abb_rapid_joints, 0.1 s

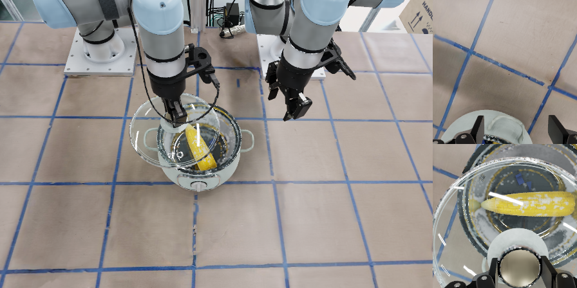R joints 111 -83 97 -104 -91 -93, 460 -64 223, 0 0 -100, 91 40 0, 48. L joints -93 -85 -108 -76 90 -118, 440 208 237, 0 1 -100, 91 41 0, 70. Camera 867 0 804, -49 6 -87, 3 100 6
T_ROB_R: MoveAbsJ [110.9,-82.9,97.3,-104.1,-90.6,-92.9], vmax, fine, tool0;
T_ROB_R: g_MoveTo 47.6;
T_ROB_L: MoveAbsJ [-93.4,-85.2,-108.2,-76.0,90.4,-118.1], vmax, fine, tool0;
T_ROB_L: g_MoveTo 70.1;

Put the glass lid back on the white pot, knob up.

T_ROB_R: MoveAbsJ [117.1,-77.5,91.0,-103.2,-90.5,-86.6], vmax, fine, tool0;
T_ROB_R: g_MoveTo 7.0;
T_ROB_L: MoveAbsJ [-85.0,-82.5,-109.7,-77.4,90.2,-109.6], vmax, fine, tool0;
